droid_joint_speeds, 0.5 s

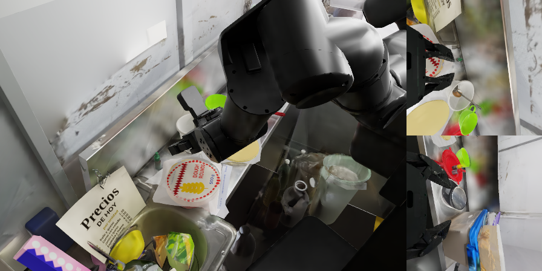R joints 46 -12 -5 -148 -13 22 4, 377 -211 116, 95 19 -25, 19 -98 -2, 95. L joints -12 130 -59 -143 108 -20 21, 365 434 128, 71 7 -70, 10 -100 0, 38. Camera -159 757 740, 57 -46 -68, -62 -78 0

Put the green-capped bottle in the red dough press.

[0.00, 0.00, 0.00, 0.00, 0.00, 0.00, 0.00, 0.00, 0.04, -0.13, 0.00, 0.16, 0.04, 0.00, 0.02, 0.59]
